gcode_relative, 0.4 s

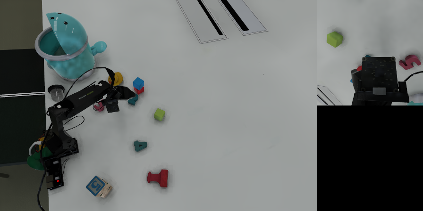R 172 82 56, 35 17 -92, -91 29 -29, 39. Camera 148 -200 523, 21 43 -88, 94 -34 6

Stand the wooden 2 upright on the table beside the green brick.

G91 G1 X2.3 Y2.2 Z0.9 A-6.4 B-2.6 C16.3 S39.9
